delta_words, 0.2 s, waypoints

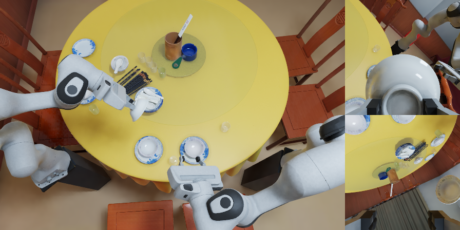R 58 838 168, -20 31 93, -91 -41 -7, 57. L -175 797 385, 75 58 -32, 22 -68 -70, 44. Camera 1264, -1 92 39, 100 1 0

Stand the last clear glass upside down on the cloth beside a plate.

R right 25 down 27 away 22 tipnear 1 cw 3 tipright 1 open 2 L left 27 down 15 away 25 tipaway 1 ccw 2 tipleft 2 close 13
